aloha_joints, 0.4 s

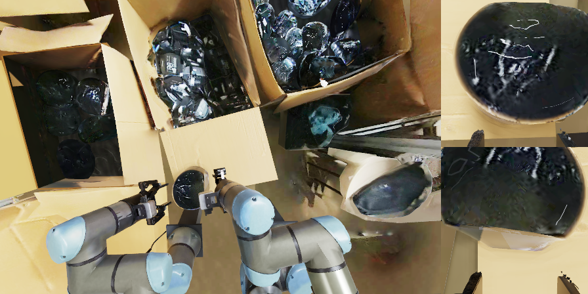R joints 102 -97 126 -114 -74 96, 312 61 476, -14 25 -96, 99 13 -11, 64. L joints 90 -110 138 -114 -114 258, 282 247 476, -6 -41 -91, -97 -20 15, 61. Camera 530 49 1089, -13 -1 -99, -3 -100 1
[1.579, -1.924, 2.406, -1.998, -1.991, 4.511, 0.69, 1.787, -1.698, 2.199, -1.991, -1.296, 1.673, 0.73]

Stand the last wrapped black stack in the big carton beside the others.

[1.567, -1.882, 2.442, -2.072, -1.992, 4.505, 0.69, 1.798, -1.661, 2.233, -2.063, -1.294, 1.685, 0.73]
